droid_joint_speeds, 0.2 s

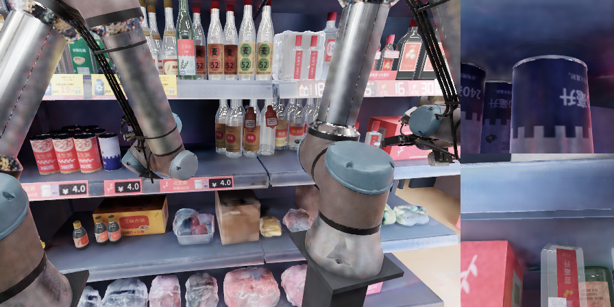R joints -14 -84 141 -140 -26 -97, 280 -726 -207, 89 -17 -42, 19 98 0, 87. L joints 40 -58 130 -200 -23 -48, 605 169 -201, 86 41 -29, -43 90 0, 60. Camera -330 35 30, 91 -24 -33, -25 -97 0

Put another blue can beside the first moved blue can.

[0.00, 0.00, 0.00, 0.00, 0.00, 0.00, 0.00, -0.27, -0.49, 0.19, 1.47, 0.09, -1.27, 0.78]
